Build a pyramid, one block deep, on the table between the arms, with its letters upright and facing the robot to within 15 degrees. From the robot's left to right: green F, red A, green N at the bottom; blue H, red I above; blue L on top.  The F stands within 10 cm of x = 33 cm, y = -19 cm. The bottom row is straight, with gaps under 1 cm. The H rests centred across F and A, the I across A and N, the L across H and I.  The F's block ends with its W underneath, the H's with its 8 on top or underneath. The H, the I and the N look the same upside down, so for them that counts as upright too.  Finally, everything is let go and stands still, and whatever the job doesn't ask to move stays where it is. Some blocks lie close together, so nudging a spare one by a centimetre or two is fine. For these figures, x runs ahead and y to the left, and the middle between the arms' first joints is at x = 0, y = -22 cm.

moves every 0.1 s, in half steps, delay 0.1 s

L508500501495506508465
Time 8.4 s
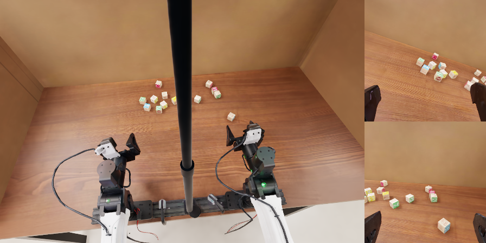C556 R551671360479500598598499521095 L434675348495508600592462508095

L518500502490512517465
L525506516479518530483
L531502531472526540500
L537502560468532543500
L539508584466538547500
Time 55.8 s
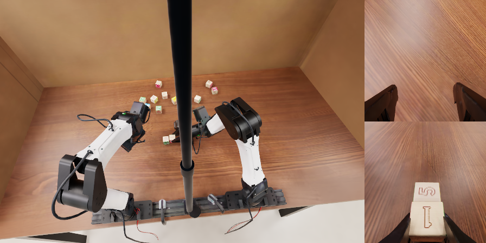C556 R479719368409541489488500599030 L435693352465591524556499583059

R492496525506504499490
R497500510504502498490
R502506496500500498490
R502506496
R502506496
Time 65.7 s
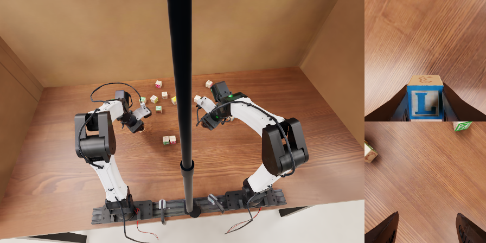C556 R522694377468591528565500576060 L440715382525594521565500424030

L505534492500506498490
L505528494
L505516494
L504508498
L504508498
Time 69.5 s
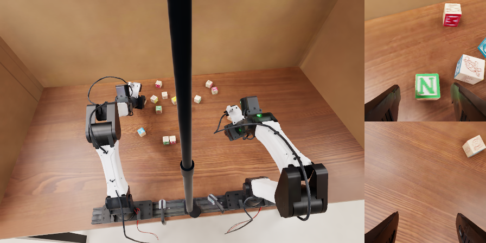C556 R548693363481590540590500544060 L435712430519560578597498477054

R506506501 L504476520506494501500
R504500502 L504476520506494501500
L504478520506494501500
L505480516506496501500
L505488511
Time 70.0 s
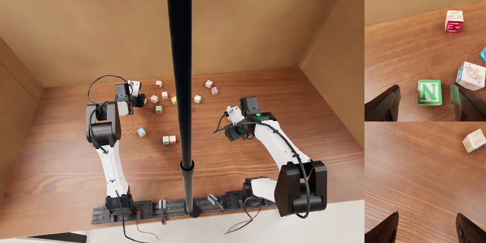C556 R548695363482591538591500542060 L435710432518558579598498479054

L502496504
hold
hold
hold
hold
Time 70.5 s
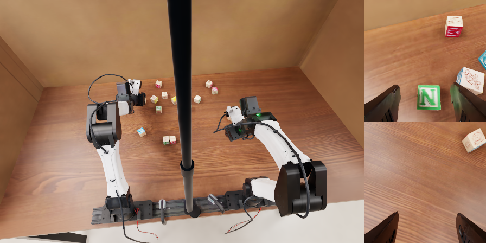C556 R549695363482591538591500542060 L435709433517558580598499480054

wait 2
L505528492498500500500
L506556482494500499500
L508580477490500497500
L507596470488500497500
L505588470488500499500
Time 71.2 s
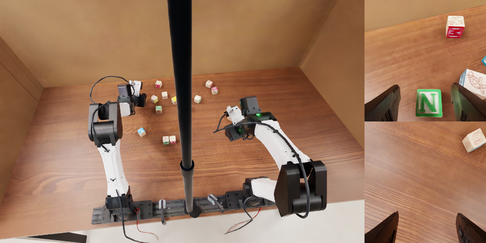C556 R549695363482591538591500542060 L435713434517555582598499480054

L505574470488500499500
L501538484494500499500
L500510496498500500500
L500506496
L500504496
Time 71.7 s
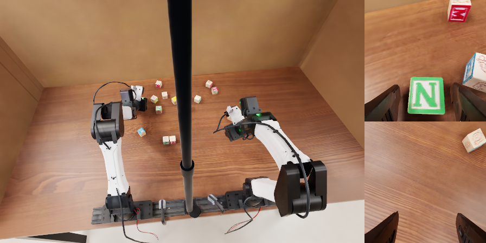C556 R549695363482591538591500542060 L436720433517556581598499480054

L500504496
L500506496
L500504496
L500504496
L500504496
L500504496
L500504496
L500504496
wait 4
L500502498500500500462
L500502498500500500462
L500502498500500500482
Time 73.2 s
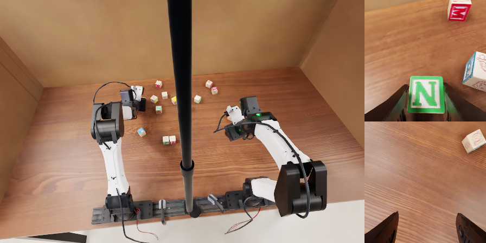C556 R549694363482591539591500542060 L436720433517557581598499480031

L500502498498500500488
L500502498498500500488
L500502498500500500488
L500468498503504506490
L500436500505508512490
L504410478502518526490
L505388466504528541490
L514392437500542560490
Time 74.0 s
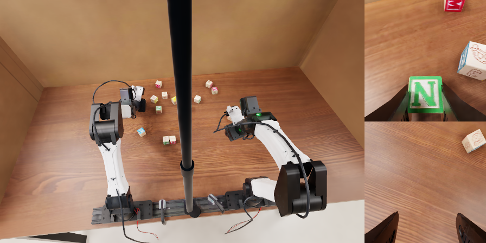C556 R549694363482591539591500542060 L436720430517562576597500478029

L518412409495554574490
L525444386486564585490
L525464378482570589490
L523468376482572591490
L521466377482574591490
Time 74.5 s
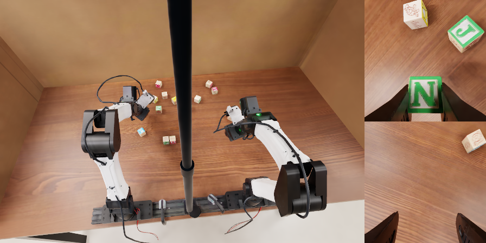C556 R549694363482591539591500542060 L443711405511582556575531441029

L521466377482574591490
L519466379480572589490
L519470379480570587490
L519470381480568585490
L525474382481568581490
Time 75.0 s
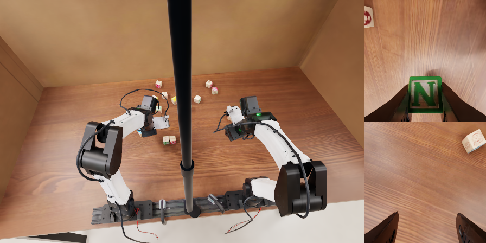C556 R549694363482591539591500542060 L452710379490592537522539411029

L531476382481566575490
L532492386478562568490
L534508391476558564490
L526530418483546549490
L520554440489534537490
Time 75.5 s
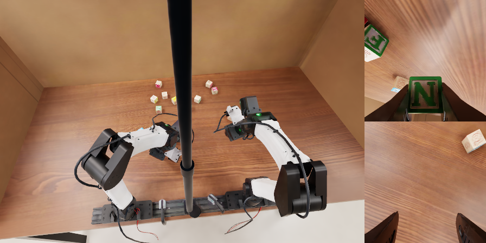C556 R549694363482591539591500542060 L463710349460587529458511410029

L501558466494516524490
L495554486499508512490
L490534497503500506490
L490520497
L494508499
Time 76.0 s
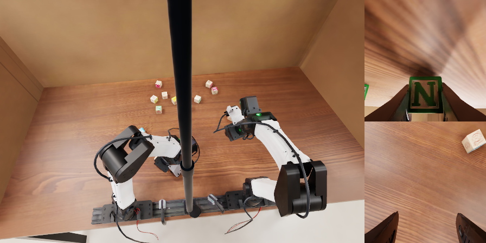C556 R549694363482591539591500542060 L465721342453583529447500415029

L494504501
L494502501
L494502501
L494502499
L494502499
L494502499
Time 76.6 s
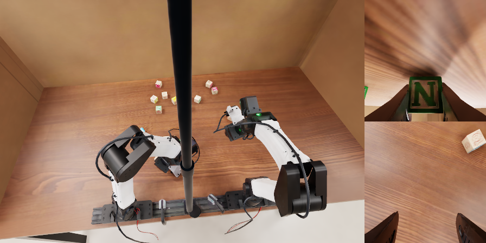C556 R549694363482591539591500542060 L465721342452583530447500415029

hold
hold
hold
hold
L500500500498500500531
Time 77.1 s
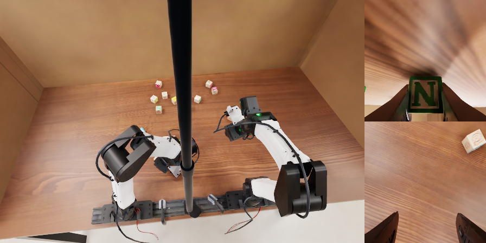C556 R549694363482591539591500542060 L465722342452582530447501415029

L500500500498500500531
L500500500498500500519
hold
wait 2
L508476505501494490500
L517450512504488482500
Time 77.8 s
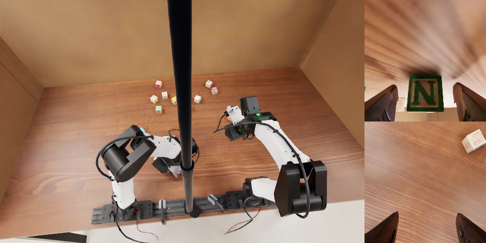C556 R549694363482591539591500542060 L464722342451582530447500415059

L523432510507472470500
L533418513512456461500
L528448507510434459500
L524478502508416457500
L522484504511402451506
